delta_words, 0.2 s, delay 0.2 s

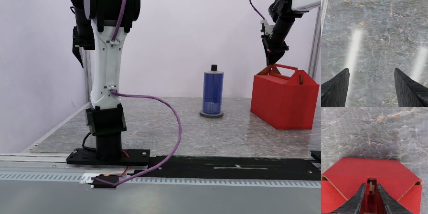R 456 92 1025, -2 78 63, 100 -1 4, 10. L -235 72 820, -14 77 62, 98 1 21, 44. Camera 300, 0 26 96, 100 0 0

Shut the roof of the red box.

R down 3 near 19 tipnear 2 close 1 L right 0 tipaway 0 open 1
